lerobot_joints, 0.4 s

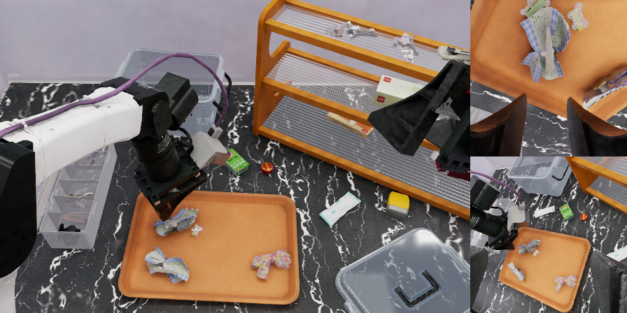R joints 5 47 63 -30 -21 27, 262 -205 362, 88 43 -21, 28 -82 -49, 92. L joints -28 114 90 -59 7 29, 328 127 79, 5 -17 -98, -84 -53 4, 35. Camera -115 -3 734, 65 0 -76, 1 -100 0
{"right_j1.pos": 4.8, "right_j2.pos": 46.9, "right_j3.pos": 63.4, "right_j4.pos": -29.8, "right_j5.pos": -21.1, "right_j6.pos": 26.5, "right_grip.pos": 100, "left_j1.pos": -28.1, "left_j2.pos": 113.6, "left_j3.pos": 90.0, "left_j4.pos": -59.5, "left_j5.pos": 7.1, "left_j6.pos": 29.3, "left_grip.pos": 38}

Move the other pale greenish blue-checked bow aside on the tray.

{"right_j1.pos": 4.8, "right_j2.pos": 46.9, "right_j3.pos": 63.4, "right_j4.pos": -29.8, "right_j5.pos": -21.1, "right_j6.pos": 26.5, "right_grip.pos": 100, "left_j1.pos": -29.7, "left_j2.pos": 114.2, "left_j3.pos": 92.6, "left_j4.pos": -58.6, "left_j5.pos": 5.3, "left_j6.pos": 25.5, "left_grip.pos": 39}
